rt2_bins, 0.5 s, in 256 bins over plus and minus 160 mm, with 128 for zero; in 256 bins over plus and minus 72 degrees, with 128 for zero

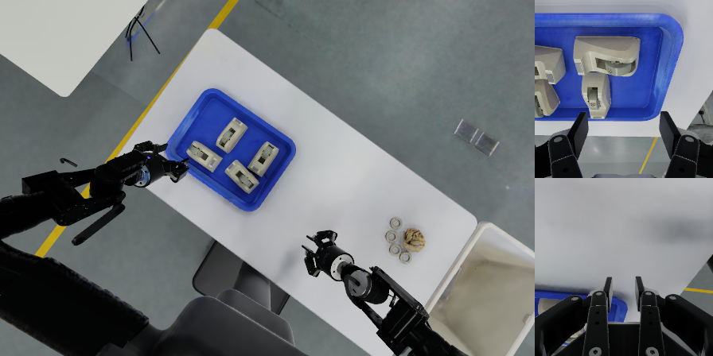R 238 -48 129, -6 42 -91, -99 -14 0, 29. L 239 419 178, 46 -1 -89, 1 100 0, 71. Camera 306 148 1003, 3 2 -100, 56 -83 0

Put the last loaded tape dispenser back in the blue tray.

1 128 128 128 128 128 128 169 128 128 128 128 128 128 44
